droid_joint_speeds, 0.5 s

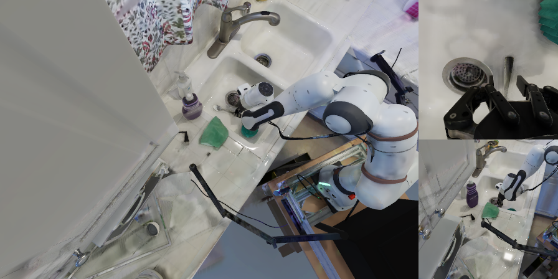R joints 12 47 10 -118 14 179 -43, 567 223 -171, 18 19 -97, -72 69 0, 48. Camera 280 555 977, 17 -10 -98, -46 -89 1

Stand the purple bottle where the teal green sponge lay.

[-0.31, -0.47, 0.30, -0.28, 0.04, -0.11, -0.10, 0.33]
